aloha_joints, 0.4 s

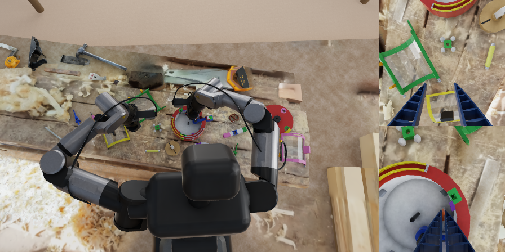R joints -97 -33 102 -66 59 -48 44, 447 13 44, 1 34 -94, 100 -3 -1, 4. L joints -57 83 -46 -114 -89 -74 -51, 377 251 151, 17 -19 -97, -98 -10 -15, 44. Camera -14 33 1271, 30 -2 -95, -5 -100 1
[-1.001, 1.447, -0.795, -1.988, -1.550, -1.300, -0.884, 0.44, -1.687, -0.583, 1.777, -1.152, 1.034, -0.834, 0.772, 0.04]

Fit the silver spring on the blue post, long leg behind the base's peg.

[-1.001, 1.447, -0.795, -1.988, -1.550, -1.300, -0.884, 0.44, -1.651, -0.577, 1.729, -1.156, 1.129, -0.842, 0.841, 0.00]
